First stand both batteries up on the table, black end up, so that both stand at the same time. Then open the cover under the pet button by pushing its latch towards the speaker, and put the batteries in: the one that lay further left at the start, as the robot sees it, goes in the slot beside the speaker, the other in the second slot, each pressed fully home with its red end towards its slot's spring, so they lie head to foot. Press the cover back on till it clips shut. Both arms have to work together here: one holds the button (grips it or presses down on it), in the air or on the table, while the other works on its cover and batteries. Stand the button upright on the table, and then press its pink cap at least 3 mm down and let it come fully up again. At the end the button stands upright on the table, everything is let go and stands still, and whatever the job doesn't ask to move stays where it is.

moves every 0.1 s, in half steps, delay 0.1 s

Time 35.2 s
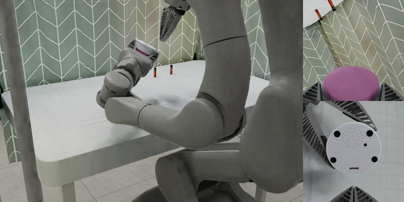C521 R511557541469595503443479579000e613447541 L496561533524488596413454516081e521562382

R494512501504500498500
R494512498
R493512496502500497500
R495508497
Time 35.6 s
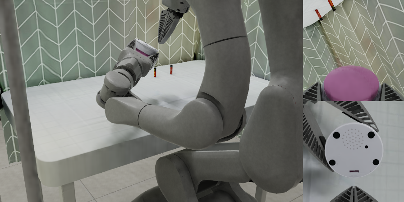C521 R509559541471596505442479579000e610449542 L496561533524488596413454516081e521562382

R498504499
hold
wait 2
R491508499
R483514496
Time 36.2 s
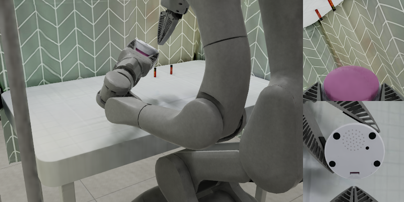C521 R509560541471596505442479579000e608449542 L496561533524488596413454516081e521562382

R485516493
R488514492
R490510493
R493508496
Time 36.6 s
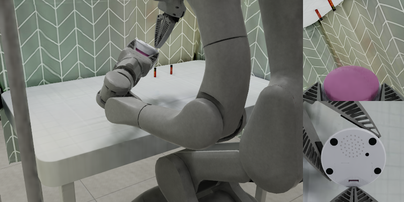C521 R506562540471596505442479579000e605450542 L496561533524488596413454516081e521562382

R492502495
R490496493
R493496496
R493496493
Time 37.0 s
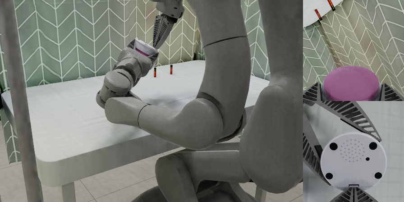C521 R505563539472596505442479579000e603450542 L496561533523488596413454515081e521562382

R489494491
R489494491
R491496492
R493498493
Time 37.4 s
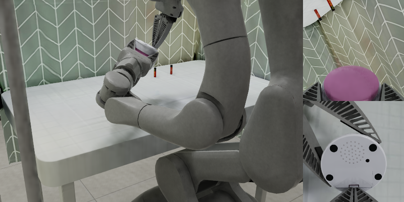C521 R505562539472596506442479579000e602450542 L496561533523488596413454515081e521562382

R493498493
R493498493
R493498493
R493496493
R493496493
R493498493
R493498493
R493496493
R493496493
R493498493
R493498493
R495496492
R495494492
R497492493
R499492494
R501494498
R503498502
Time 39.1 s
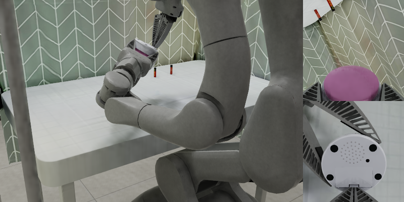C521 R505562539472596506442479579000e603450542 L496561533523488596412454515081e521562382

R507502504
R507506507
R510502507
R511498505
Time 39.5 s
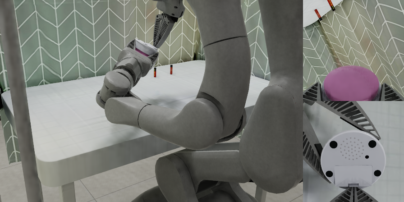C521 R506562540472596505442478579000e604450542 L496561533523488596412454515081e521562382

R509492504499500502524
R508488503499500502524
R503484499495498504524
R499482497492498509510
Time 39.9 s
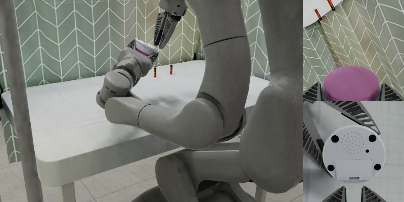C521 R508561540471596505442479579023e608450542 L496561533523488596413454515081e521562382

R494488494489496517520
R491494492488496518517
R490496489486496517509
R492500487486496515517e547542512
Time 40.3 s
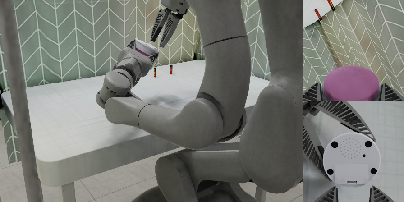C521 R506558539460592497443478579044e618454544 L496561533523488596413454515081e521562382

R492500487486496515516
R490500486486494517509
R493500488491496511500
R500502493495500504500
